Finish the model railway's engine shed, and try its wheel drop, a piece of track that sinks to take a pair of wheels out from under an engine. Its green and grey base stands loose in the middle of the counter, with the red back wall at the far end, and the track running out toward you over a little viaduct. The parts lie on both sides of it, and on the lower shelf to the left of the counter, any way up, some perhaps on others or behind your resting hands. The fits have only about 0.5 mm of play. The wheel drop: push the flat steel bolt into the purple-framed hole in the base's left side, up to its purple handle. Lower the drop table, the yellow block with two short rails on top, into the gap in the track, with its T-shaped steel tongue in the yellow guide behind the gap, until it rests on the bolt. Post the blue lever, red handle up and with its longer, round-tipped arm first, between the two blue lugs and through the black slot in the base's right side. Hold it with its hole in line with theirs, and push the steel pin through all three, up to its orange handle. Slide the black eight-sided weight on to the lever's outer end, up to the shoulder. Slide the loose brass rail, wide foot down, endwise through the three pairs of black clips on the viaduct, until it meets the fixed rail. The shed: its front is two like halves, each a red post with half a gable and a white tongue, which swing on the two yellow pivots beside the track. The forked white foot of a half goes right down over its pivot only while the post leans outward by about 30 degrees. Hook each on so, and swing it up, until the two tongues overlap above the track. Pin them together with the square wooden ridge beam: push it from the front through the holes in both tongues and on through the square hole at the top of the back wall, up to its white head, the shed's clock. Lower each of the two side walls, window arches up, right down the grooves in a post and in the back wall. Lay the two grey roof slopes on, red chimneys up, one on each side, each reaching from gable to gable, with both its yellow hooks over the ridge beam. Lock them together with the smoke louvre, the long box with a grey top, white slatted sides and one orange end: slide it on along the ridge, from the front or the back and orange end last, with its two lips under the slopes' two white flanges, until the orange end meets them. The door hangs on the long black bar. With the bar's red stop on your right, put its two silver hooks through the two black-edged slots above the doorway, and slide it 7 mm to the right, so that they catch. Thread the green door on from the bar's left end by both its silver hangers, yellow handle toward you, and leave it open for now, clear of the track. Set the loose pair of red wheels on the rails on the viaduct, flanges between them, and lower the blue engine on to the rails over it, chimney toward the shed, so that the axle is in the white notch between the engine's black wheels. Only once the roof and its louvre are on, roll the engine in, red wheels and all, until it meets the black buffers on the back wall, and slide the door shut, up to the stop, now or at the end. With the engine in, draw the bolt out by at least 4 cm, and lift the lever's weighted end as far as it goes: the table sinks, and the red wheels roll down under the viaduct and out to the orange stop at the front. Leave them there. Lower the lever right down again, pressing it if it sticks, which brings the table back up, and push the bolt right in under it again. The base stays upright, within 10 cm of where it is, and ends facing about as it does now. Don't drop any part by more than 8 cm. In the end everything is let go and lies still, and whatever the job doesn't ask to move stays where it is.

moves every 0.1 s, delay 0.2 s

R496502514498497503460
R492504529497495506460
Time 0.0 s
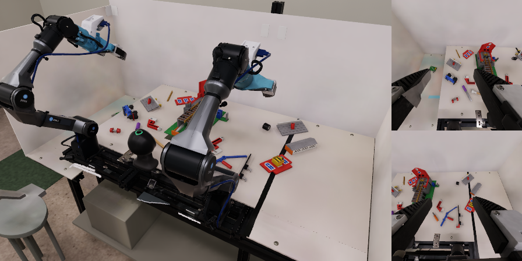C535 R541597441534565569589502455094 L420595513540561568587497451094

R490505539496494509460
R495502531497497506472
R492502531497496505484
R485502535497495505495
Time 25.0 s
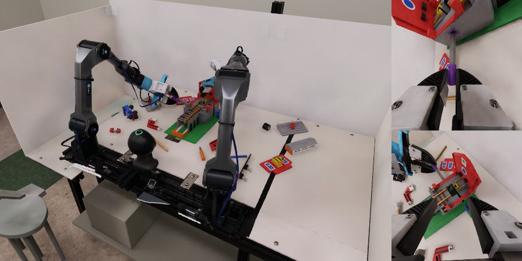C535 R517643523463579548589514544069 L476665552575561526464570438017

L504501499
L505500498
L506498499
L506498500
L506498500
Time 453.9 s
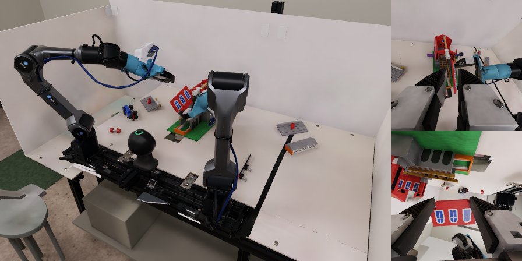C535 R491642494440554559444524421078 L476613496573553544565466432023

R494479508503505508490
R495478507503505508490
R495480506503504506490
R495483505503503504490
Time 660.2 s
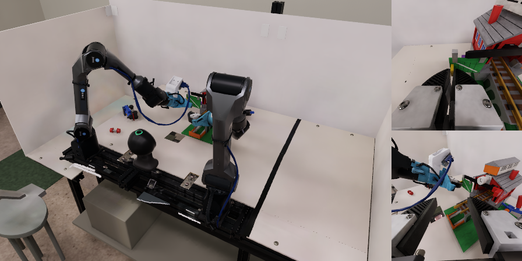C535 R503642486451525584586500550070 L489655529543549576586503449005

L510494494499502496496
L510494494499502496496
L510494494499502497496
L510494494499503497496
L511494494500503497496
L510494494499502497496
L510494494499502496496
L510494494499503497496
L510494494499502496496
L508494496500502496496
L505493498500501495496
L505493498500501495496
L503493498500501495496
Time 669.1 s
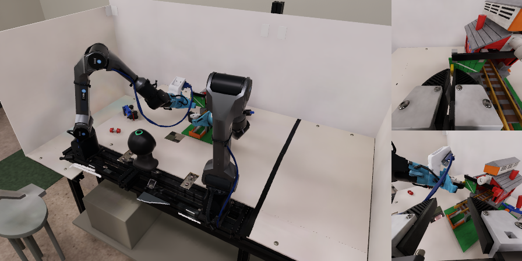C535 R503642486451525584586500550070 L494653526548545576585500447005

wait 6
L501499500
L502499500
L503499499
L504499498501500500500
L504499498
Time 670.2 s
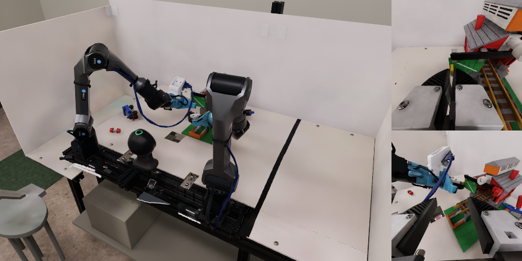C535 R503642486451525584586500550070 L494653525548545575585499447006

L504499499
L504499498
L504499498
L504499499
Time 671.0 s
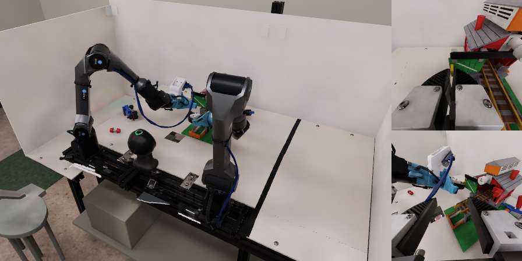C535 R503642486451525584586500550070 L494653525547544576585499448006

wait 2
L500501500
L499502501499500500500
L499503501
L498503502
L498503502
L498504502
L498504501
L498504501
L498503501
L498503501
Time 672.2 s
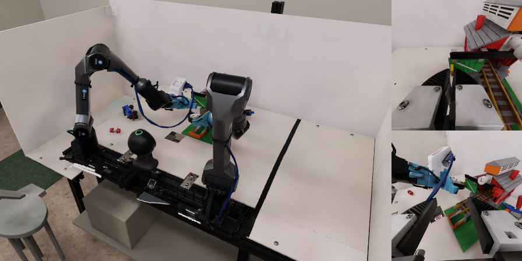C535 R503642486451525584586500550070 L495653525547544576585499447006

L498503501
L498503501
L498503500
L498502500
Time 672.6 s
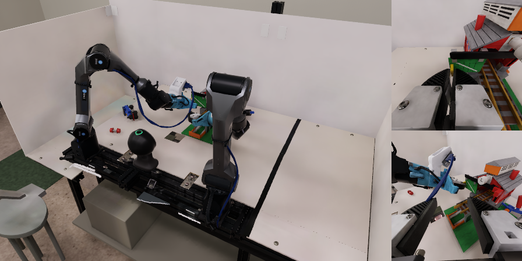C535 R503642486451525584586500550070 L495654526548544576585499447006

L498502500
L498502500
L498502500
L498501501
L498501501
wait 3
L499501500499499500490
hold
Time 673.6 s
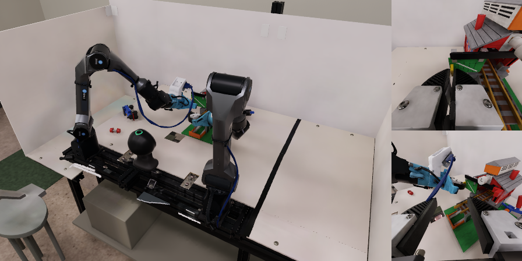C535 R503642486451525584586500550070 L495654526548544576585499447006

hold
hold
hold
hold
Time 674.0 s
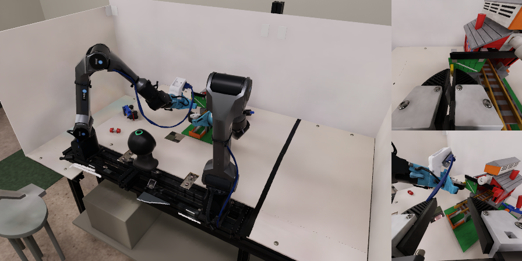C535 R503642486451525584586500550070 L495654525548545576585498447005

hold
hold
hold
hold
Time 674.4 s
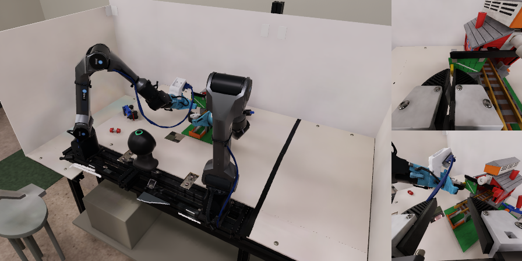C535 R503642486451525584586500550070 L494654525548545575585499447005

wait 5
L499499502
L498498502501501501496
L497499503
L495499504502501502496
L494499504502501502496
L494500505502502502496
L492500506
L490500506
L489500506
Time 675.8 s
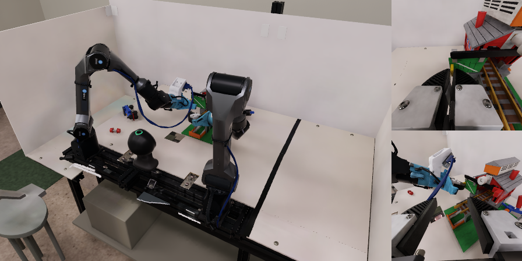C535 R503642486451525584586500550070 L494654526548545575584500446005

L488500507
L487500507
L487500507
L487500508
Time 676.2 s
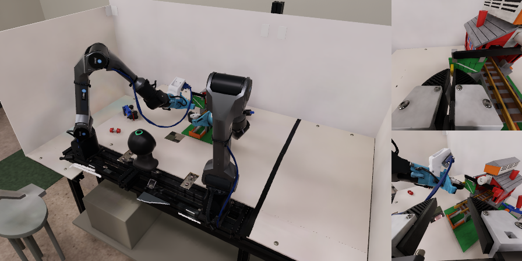C535 R503642486451525584586500550070 L493655527549545575583502444005

L487500508
L486500508
L486500508
L485500509
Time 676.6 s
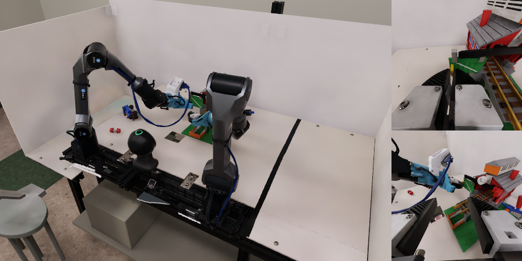C535 R503642486451525584586500550070 L491655528549545574583502444005

L485500510
L485499511
L484499512
L482499513
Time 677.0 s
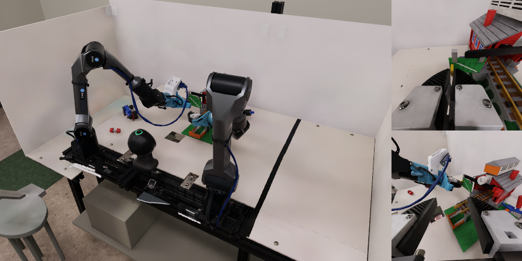C535 R503642486451525584586500550070 L489655529550545574582502443005

L480498514
L480496515501497499496
L481494515501497499496
L483494513501497498496
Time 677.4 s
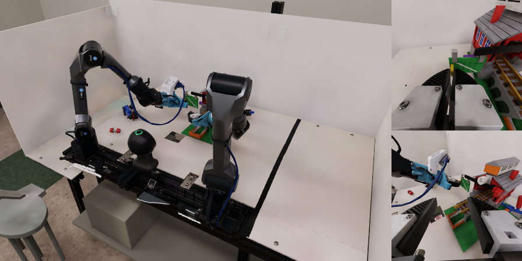C535 R503642486451525584586500550070 L485655531550546573582503443005

L485495511501497498496
L485495510501497498496
L485495510501497498496
L487495510501497498496
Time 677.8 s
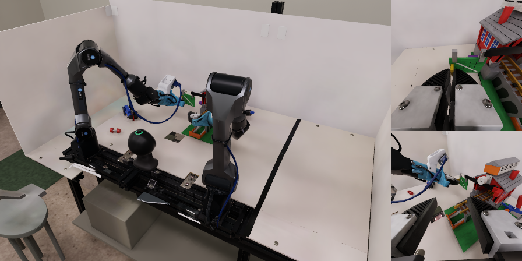C535 R503642486451525584586500550070 L482655533549546574582503443005

L487494508502497498496
L486492507503497497496
L487493506503497497496
L489492508502497497496
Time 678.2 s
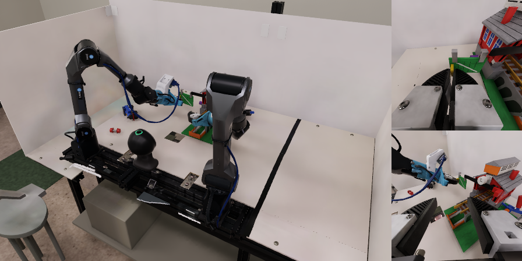C535 R503642486451525584586500550070 L480655534549546574582503443005

L491492509503496497496
L492492509503496497496
L492492509502496497496
L491493509502496498496
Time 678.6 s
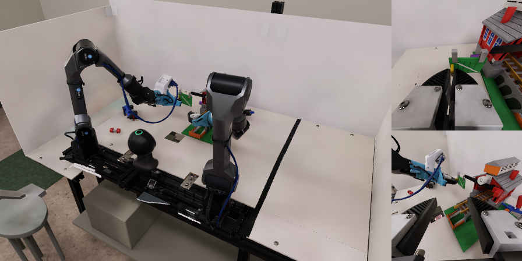C535 R503642486451525584586500550070 L479655534550546574582503443005

L493494507502497498496
L495495505
L498498502
hold
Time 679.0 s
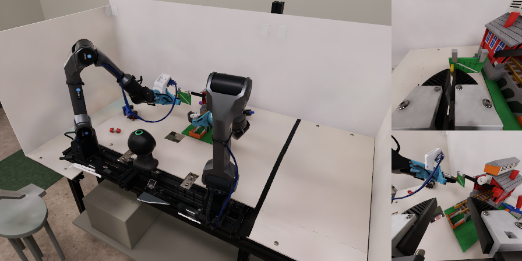C535 R503642486451525584586500550070 L478654535549544575583502444005

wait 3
L501500497500499500496
L502500494500497500496
L502500494
L502500493500497500496
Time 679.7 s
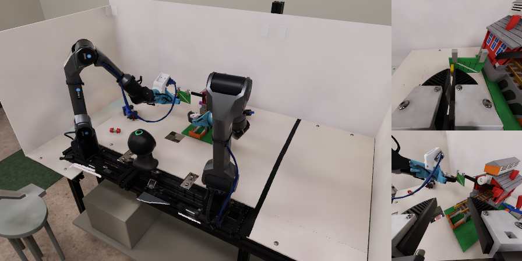C535 R503642486451525584586500550070 L477653536548543576584502446005

L503499493500496500496
L504499495
L505500494500497500496
L505500493499497499496
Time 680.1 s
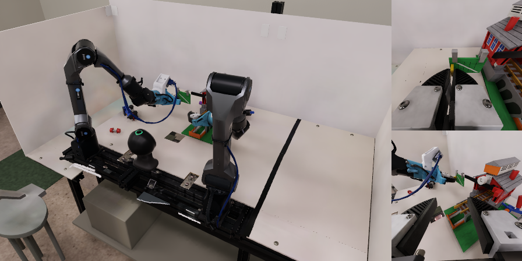C535 R503642486451525584586500550070 L477652533545542578586501450005

L505501494
L504502497
L504503498
L504502499
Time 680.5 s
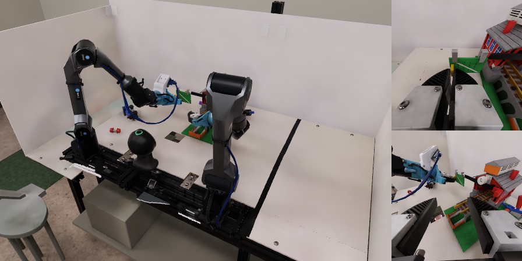C535 R503642486451525584586500550070 L477652532543542580588499453005

L504502499
L504503499
L504502499
L502502499
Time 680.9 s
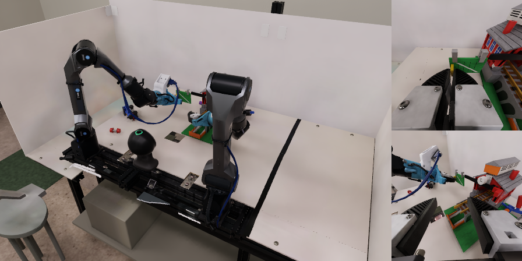C535 R503642486451525584586500550070 L477652532543542580588499453005

L502501498
L502501498
L502501499
hold
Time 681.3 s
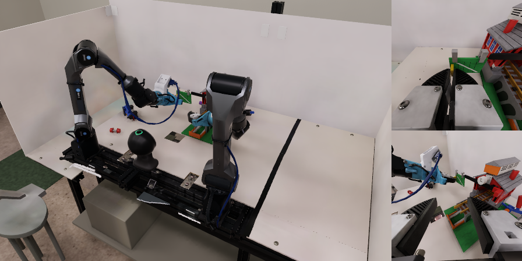C535 R503642486451525584586500550070 L478652532543542580588499453005

hold
hold
hold
hold
hold
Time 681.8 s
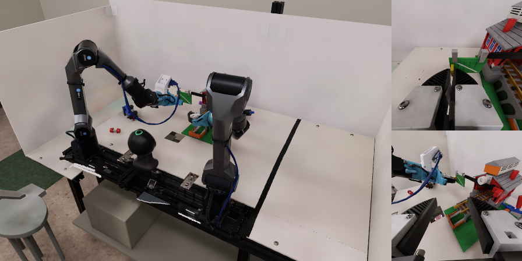C535 R503642486451525584586500550070 L478652532543542580588500453005

L499501501499499500496
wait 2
L498501501
L498501501
L498501501
hold
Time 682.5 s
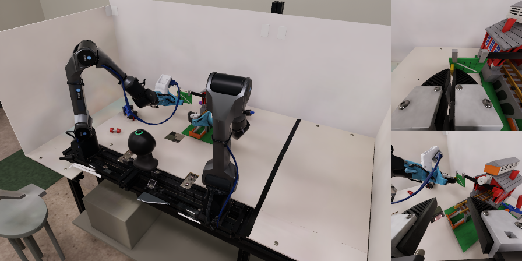C535 R503642486451525584586500550070 L478652531543543580588500453005

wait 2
L501500500
L503500499
L504500498
L504500497
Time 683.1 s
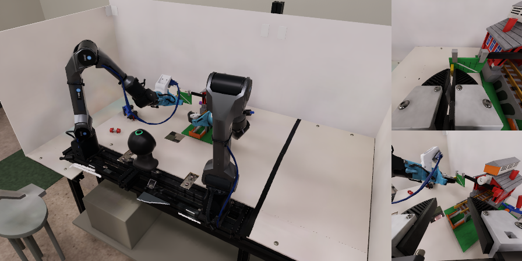C535 R503642486451525584586500550070 L478652532542543580588500453005

L505499497
L505499497
L505499497
L505499496
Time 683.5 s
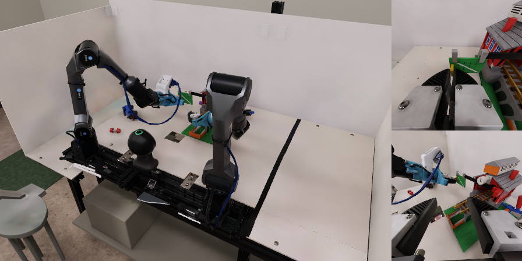C535 R503642486451525584586500550070 L479653531542543580589499454005

L505498496502501500496
L505498497
L504498498
L504498498
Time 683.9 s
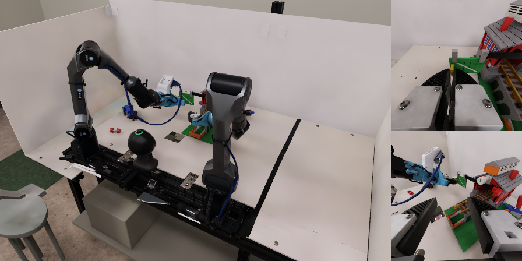C535 R503642486451525584586500550070 L481653530542544579588499453005

L503498498
L502498498
L501498499
L500498499
